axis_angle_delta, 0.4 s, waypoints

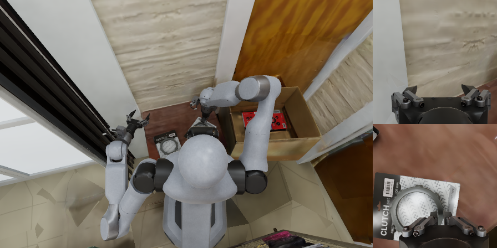R 413 -49 14, -1 2 -100, 91 -42 -2, 12. L 415 324 155, 92 -27 -29, -27 -96 3, 90. Camera -176 34 1165, 45 2 -89, 2 -100 -2

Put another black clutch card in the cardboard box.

right position: 0.0 0.0 6.1; rotation: 0.98 -0.03 0.20 0.1; gripper: 0.0
